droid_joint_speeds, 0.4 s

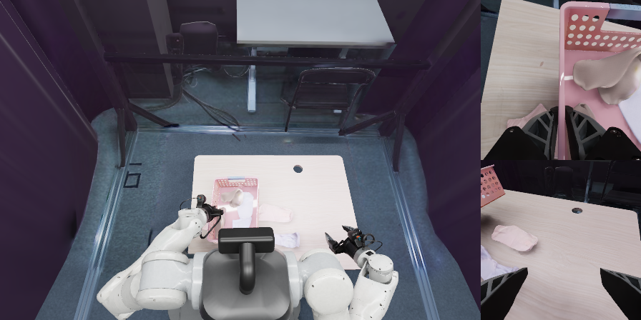R joints -131 -75 135 -105 8 9 59, 246 -402 160, 75 32 -58, 39 -92 -1, 80. L joints 95 -50 -58 -114 -75 33 39, 367 116 120, 54 -29 -79, -8 -95 29, 6. Camera -119 32 1367, 51 -3 -86, -1 -100 3

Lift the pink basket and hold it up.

[0.00, 0.00, 0.00, 0.00, 0.00, 0.00, 0.00, 0.00, 0.01, 0.01, -0.01, -0.01, -0.01, 0.00, 0.00, 1.00]
